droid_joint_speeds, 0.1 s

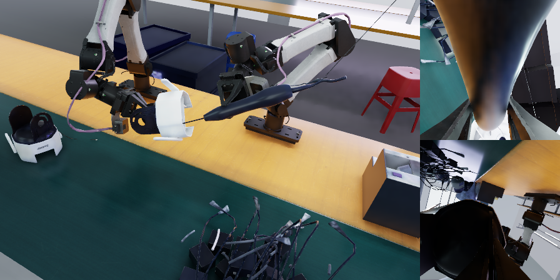R joints 18 109 68 -26 -71 95, 315 -11 157, -17 94 -30, -91 -27 -31, 3. L joints -42 45 23 0 -49 -86, 272 201 219, 96 14 -25, 29 -32 90, 35. Camera 881 421 580, -75 -32 -58, -44 90 7

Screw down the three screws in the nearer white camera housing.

[0.00, 0.00, 0.00, 0.00, 0.00, 0.00, 1.00, -0.01, 0.03, 0.00, 0.02, -0.01, 0.00, 1.00]
